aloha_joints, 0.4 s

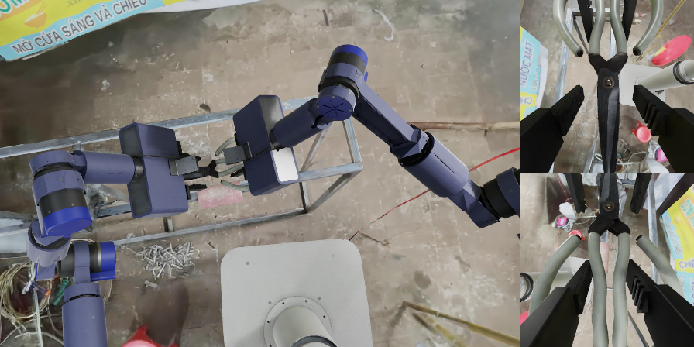R joints -11 103 43 -56 73 93 -38, 470 147 1183, -8 54 -84, 99 16 1, 29. L joints 20 78 -63 -98 -79 115 12, 459 220 1185, 8 -54 -84, -99 -13 0, 48. Camera 306 111 1952, 18 -1 -98, -8 -100 0
[0.346, 1.368, -1.091, -1.717, -1.376, 2.015, 0.209, 0.59, -0.201, 1.802, 0.746, -0.980, 1.280, 1.616, -0.661, 0.36]

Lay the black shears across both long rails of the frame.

[0.346, 1.368, -1.091, -1.717, -1.376, 2.015, 0.209, 0.06, -0.199, 1.803, 0.747, -0.978, 1.280, 1.616, -0.661, 0.00]
